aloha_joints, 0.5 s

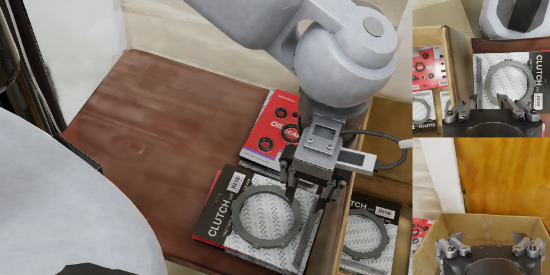R joints -8 -34 -19 110 93 -31 -39, 417 -441 323, 76 32 -57, 39 -92 0, 90. L joints 123 91 -96 -93 -30 8 65, 354 -137 93, 1 -1 -100, -26 97 -1, 34. Camera -19 -247 731, 48 37 -80, 62 -79 0
[2.155, 1.585, -1.684, -1.623, -0.522, 0.134, 1.140, 0.38, -0.138, -0.593, -0.328, 1.923, 1.617, -0.549, -0.677, 1.00]

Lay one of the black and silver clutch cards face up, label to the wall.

[2.296, 1.577, -1.700, -1.639, -0.399, 0.189, 1.139, 0.38, -0.138, -0.593, -0.328, 1.923, 1.617, -0.549, -0.677, 1.00]
